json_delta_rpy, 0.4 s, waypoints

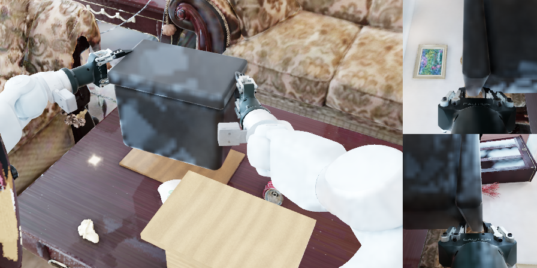R 797 99 347, 79 60 -11, 11 3 99, 39. L 768 401 343, 93 -37 -2, -2 1 -100, 37. Camera -7 -229 937, 66 35 -66, 47 -88 0

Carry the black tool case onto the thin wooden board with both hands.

{"right": {"position": {"x": 13.3, "y": 9.4, "z": -51.5}, "rotation": {"roll": 0.7, "pitch": -0.3, "yaw": -0.4}, "grip": 0.00}, "left": {"position": {"x": 10.3, "y": 6.3, "z": -48.4}, "rotation": {"roll": -0.7, "pitch": -1.1, "yaw": 0.1}, "grip": 0.00}}
